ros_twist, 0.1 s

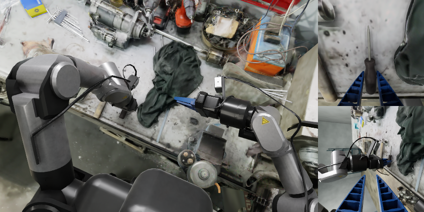R 387 44 228, -2 92 -38, 7 -38 -92, 22. L 327 249 19, 0 0 -100, 1 -100 0, 25. Camera 141 10 996, 25 11 -96, 40 -92 0

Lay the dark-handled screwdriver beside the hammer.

right_twist: {linear: {x: 0.000, y: 0.000, z: 0.000}, angular: {x: 0.00, y: 0.00, z: 0.00}}
right_gripper: {position: 0.022}
left_twist: {linear: {x: 0.000, y: 0.000, z: 0.000}, angular: {x: 0.00, y: 0.00, z: 0.00}}
left_gripper: {position: 0.035}
